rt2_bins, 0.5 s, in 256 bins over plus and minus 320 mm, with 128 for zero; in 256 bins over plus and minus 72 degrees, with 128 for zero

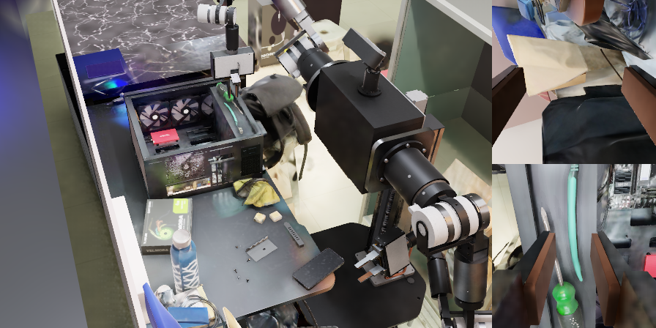R 301 -370 300, 0 0 -100, 100 -9 0, 20. L 127 295 30, 97 17 -18, -22 19 -96, 55. Camera 821 1153 1392, -26 -70 -66, -94 35 0

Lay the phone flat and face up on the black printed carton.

0 128 128 128 128 128 128 194 124 92 120 109 109 113 64
